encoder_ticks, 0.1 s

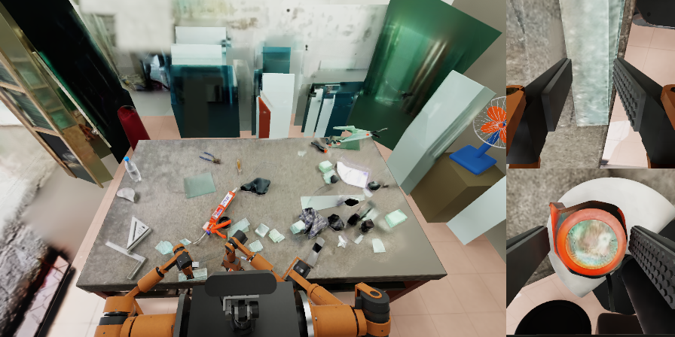R joints 139 -114 -135 -50 20 100 77, 337 68 43, 0 0 -100, -46 -89 0, 65. L joints -97 -71 141 -117 -18 106 27, 343 298 46, 0 0 -100, -100 -10 0, 35. Camera -116 -14 1408, 67 -3 -74, -5 -100 0
3624,752,516,1474,2274,3187,2925,65,946,1239,3653,712,1844,3256,2361,35

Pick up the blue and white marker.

3626,750,517,1481,2276,3186,2925,70,946,1239,3653,712,1844,3256,2361,37
